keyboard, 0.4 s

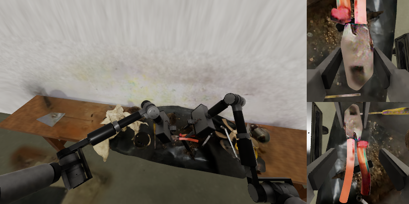R 189 631 434, -50 87 2, 4 0 100, 50. L 115 680 428, 49 87 -2, -4 0 -100, 35. Base. Camera 804, 0 68 73, 100 0 0

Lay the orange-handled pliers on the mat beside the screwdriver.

R> a1 r7 x2 L> x10
